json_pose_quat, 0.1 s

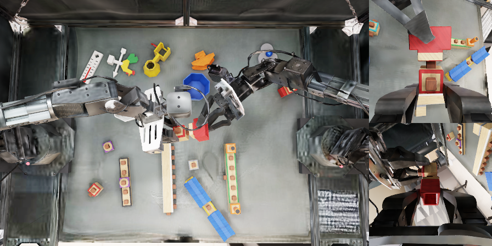R 45 -40 239, -62 77 -14, -30 -40 -87, 31. L 30 30 226, -26 -54 -80, -94 -4 33, 30. Camera -8 10 864, 10 -1 -100, 1 -100 1
{"right": {"position": [0.045, -0.040, 0.239], "rotation": [0.544, -0.753, -0.064, 0.364], "gripper": 0.031}, "left": {"position": [0.030, 0.030, 0.226], "rotation": [0.306, 0.716, -0.622, 0.084], "gripper": 0.030}}

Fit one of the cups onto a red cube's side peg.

{"right": {"position": [0.042, -0.038, 0.241], "rotation": [0.542, -0.754, -0.065, 0.365], "gripper": 0.018}, "left": {"gripper": 0.017}}
